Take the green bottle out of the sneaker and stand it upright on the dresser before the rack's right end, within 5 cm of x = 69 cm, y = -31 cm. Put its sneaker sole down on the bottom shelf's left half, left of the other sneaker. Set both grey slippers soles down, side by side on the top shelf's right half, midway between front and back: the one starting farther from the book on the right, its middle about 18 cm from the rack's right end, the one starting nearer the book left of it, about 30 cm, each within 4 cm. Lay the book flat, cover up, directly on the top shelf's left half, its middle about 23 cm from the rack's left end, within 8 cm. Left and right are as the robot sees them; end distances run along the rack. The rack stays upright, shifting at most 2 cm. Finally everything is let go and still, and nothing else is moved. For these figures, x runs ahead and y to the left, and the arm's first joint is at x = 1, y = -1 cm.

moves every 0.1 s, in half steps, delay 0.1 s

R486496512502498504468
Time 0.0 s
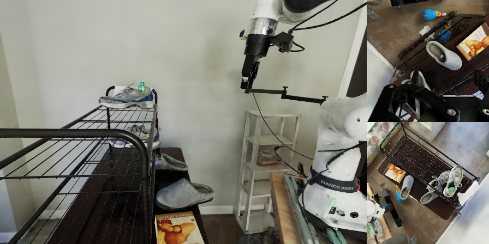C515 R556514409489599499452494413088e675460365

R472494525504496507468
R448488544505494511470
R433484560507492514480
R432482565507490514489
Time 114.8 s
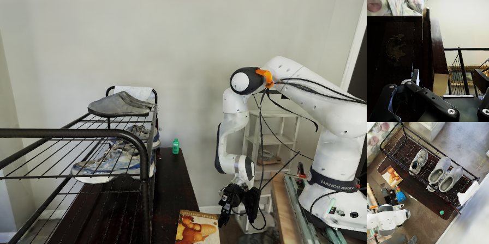C515 R538621377444499417501400501088e571503436

R477514489
R476514492
R474514488
R473514486
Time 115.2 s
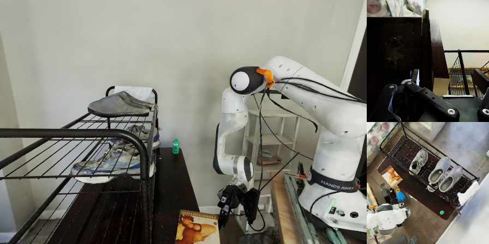C515 R536621376444498417501400501088e570503435

R474514484
R479514488
R481514494
R486514498
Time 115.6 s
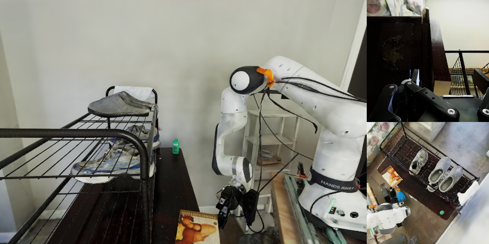C515 R535621374444498417501400501088e570503435

R485514501
R485514501
R485514501
R489512501
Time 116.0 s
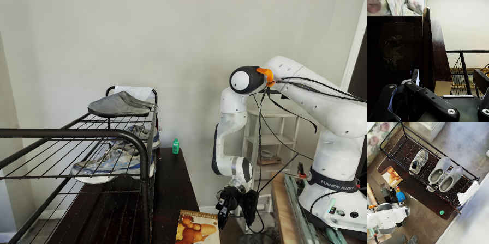C515 R534622374444499417500400500088e569503434

R491508500
R496506502
R496504502
R499504503
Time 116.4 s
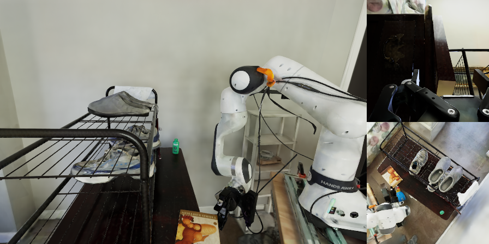C515 R533622373443500418500400500088e569503434

R499504503
hold
hold
hold
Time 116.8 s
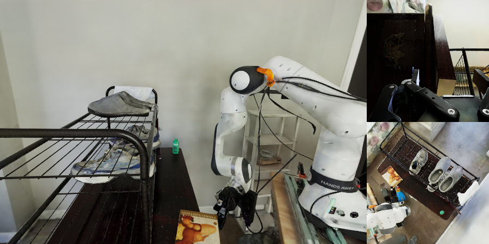C515 R533623374443500418500400500088e569503434

hold
hold
hold
hold
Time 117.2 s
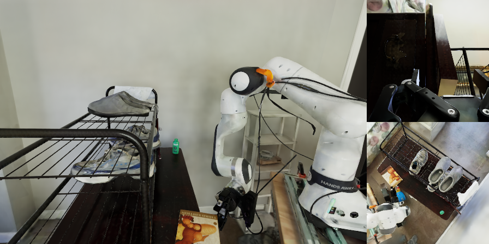C515 R533623374443500418500400500088e569504435

hold
hold
R502498499500498500460
R502498499500498500460
R502498499500498500460
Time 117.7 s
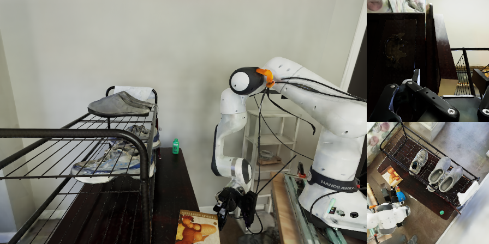C515 R533623374443500418500400500076e569504435

R502498499500498500460
R502498499500498500460
R502498499500498500460
R502498499500498500460
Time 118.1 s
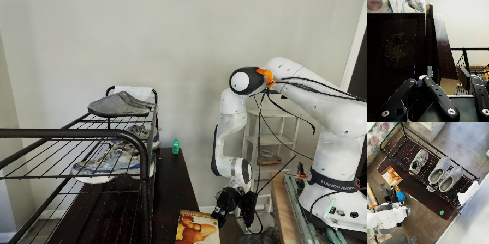C515 R533623374443500418500400500038e569504435

R502498499500498500462
R502498499500500500472
R502500499502500499474
R502500499502500499474
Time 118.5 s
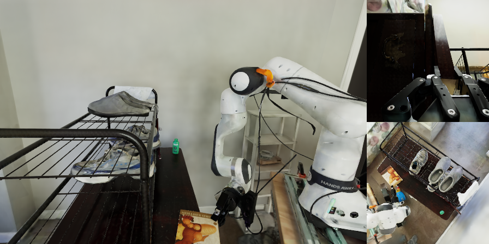C515 R533623374443499418500400501026e570503435

R502500499502500499474
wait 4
R507480501
R513458503
R515434513
R517410521
R516376537
R514350547
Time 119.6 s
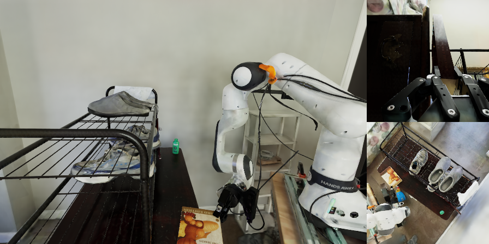C515 R535617376444502417499400498026e572495433

R511326555
R507354541493502504490
R506348539494504505490
R507342537496506504490
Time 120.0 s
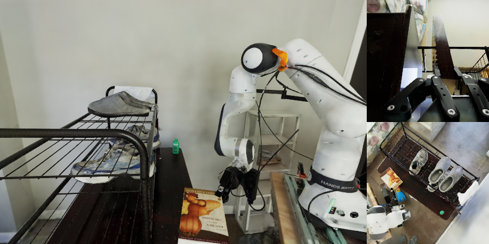C515 R536601383444504417498400496026e580479429

R506328539497508504490
R505358529496508504490
R504348531497508504490
R506340530497508504490
